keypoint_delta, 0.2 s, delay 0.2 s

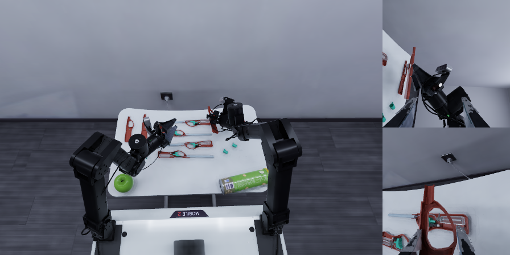R 99 904 581, -48 59 65, 83 54 11, 36. L -77 808 477, 68 3 73, -1 -100 5, 47. Camera 996, -1 87 50, 100 1 0

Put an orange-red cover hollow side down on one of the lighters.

R475487494482455504443465497 L500500500500504500500495500
